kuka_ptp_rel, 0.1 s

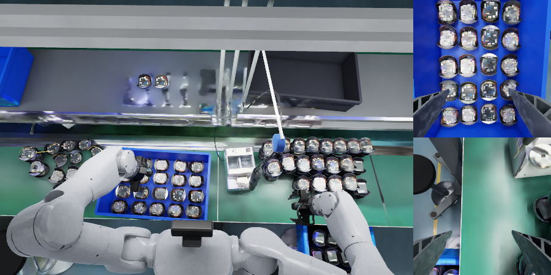R joints -59 35 18 -117 26 -19 51, 155 -401 145, 1 34 -94, 100 0 1, 79. L joints 100 68 -81 -131 -71 1 -40, 259 239 230, -2 -12 -99, -100 2 2, 82. Camera 71 -45 1254, 35 2 -94, 2 -100 -1

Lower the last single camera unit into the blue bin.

R: GRIP(79.7)
L: PTP_REL {A1 -1.28, A2 2.83, A3 -3.89, A4 1.64, A5 -2.77, A6 2.49, A7 -3.66}
L: GRIP(82.6)
